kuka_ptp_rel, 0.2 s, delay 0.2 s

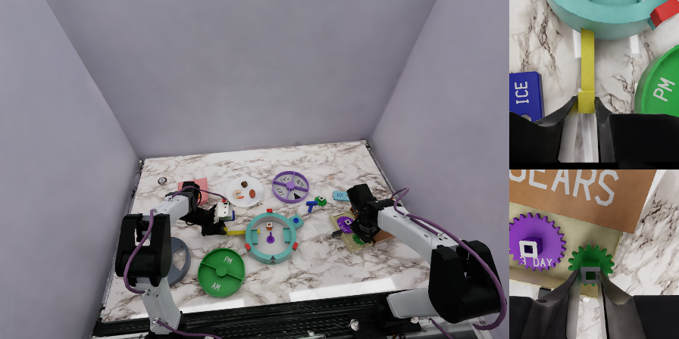R joints 5 80 47 -44 26 64, 255 -323 63, 23 -42 -88, -88 -48 0, 18. L joints -6 109 69 -44 51 84, 333 162 48, -4 -77 -64, -100 5 0, 15. Camera -100 73 882, 65 -4 -76, -9 -100 -2

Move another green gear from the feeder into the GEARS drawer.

R: PTP_REL {A1 0.05, A2 0.55, A3 -0.92, A4 1.37, A5 0.00, A6 0.04}
R: GRIP(5.6)
L: GRIP(1.5)
